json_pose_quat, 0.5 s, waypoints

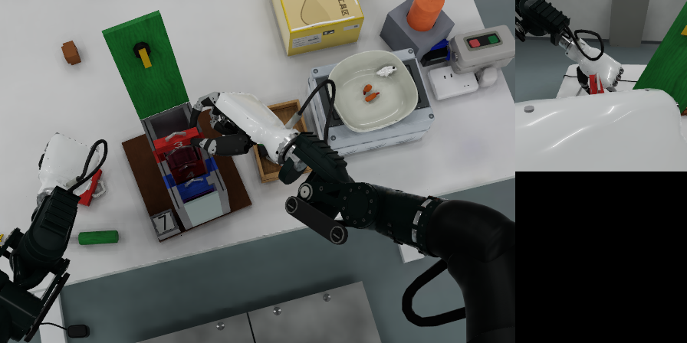R 511 -2 193, 7 98 -17, 100 -6 4, 13, tips -26 127 158, -33 166 176, -33 125 126, -53 131 115, -72 137 105. L 532 202 56, 6 9 -99, 86 -51 1, 86, tips 27 97 192, 26 212 197, 39 130 153, 60 135 147, 81 139 140. Camera 155 -14 1118, 28 -7 -96, -25 -97 0
{"right": {"position": [0.511, -0.002, 0.193], "rotation": [0.431, -0.547, -0.532, -0.481], "gripper": 0.013, "thumb": [-0.026, 0.127, 0.158], "index": [-0.033, 0.166, 0.176], "middle": [-0.033, 0.125, 0.126], "ring": [-0.053, 0.131, 0.115], "little": [-0.072, 0.137, 0.105]}, "left": {"position": [0.532, 0.202, 0.056], "rotation": [0.025, -0.868, -0.493, -0.051], "gripper": 0.086, "thumb": [0.027, 0.097, 0.192], "index": [0.026, 0.212, 0.197], "middle": [0.039, 0.130, 0.153], "ring": [0.060, 0.135, 0.147], "little": [0.081, 0.139, 0.140]}}

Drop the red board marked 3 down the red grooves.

{"right": {"position": [0.511, -0.003, 0.181], "rotation": [0.431, -0.550, -0.551, -0.456], "gripper": 0.000}, "left": {"gripper": 0.091, "index": [0.026, 0.211, 0.197]}}
